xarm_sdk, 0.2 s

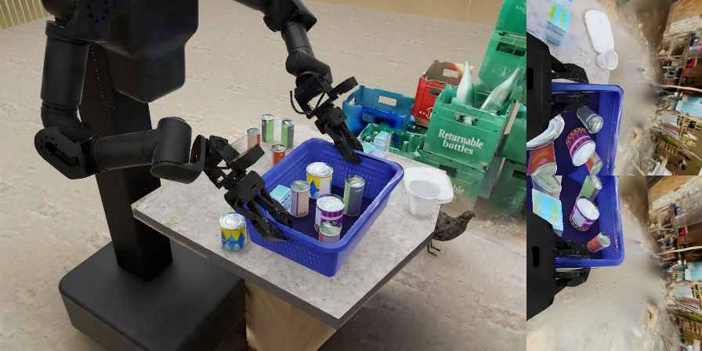R 505 -165 183, 76 6 -64, -3 -99 -14, 20. L 520 219 188, 76 -12 -64, -3 -99 14, 21. Camera 873 -823 865, -45 69 -57, 84 55 0
right.set_servo_cartesian([505.1, -165.1, 183.0, -168.0, -48.8, -11.0])
right.set_gripper_position(176)
left.set_servo_cartesian([520.1, 219.2, 187.7, 167.7, -48.8, 7.5])
left.set_gripper_position(188)

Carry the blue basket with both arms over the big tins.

right.set_servo_cartesian([524.8, -163.1, 158.1, -167.5, -48.9, -11.3])
right.set_gripper_position(0)
left.set_servo_cartesian([538.8, 220.3, 159.1, 167.5, -49.2, 7.7])
left.set_gripper_position(0)
